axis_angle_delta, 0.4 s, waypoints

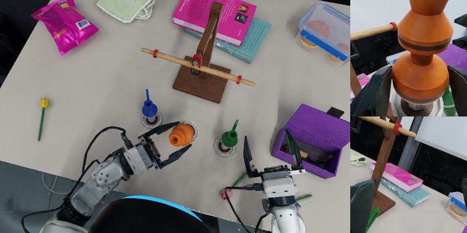R 279 -150 198, 88 43 22, 34 -87 34, 71. L 243 19 190, 63 -74 24, -69 -67 -27, 46. Camera 88 -9 693, 36 9 -93, 25 -97 0

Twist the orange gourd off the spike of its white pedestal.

right position: -2.9 5.1 -0.8; rotation: -0.55 -0.17 0.82 13.1; gripper: 8.0
left position: 0.3 -3.1 2.5; rotation: -0.24 -0.97 -0.10 7.7; gripper: 3.2
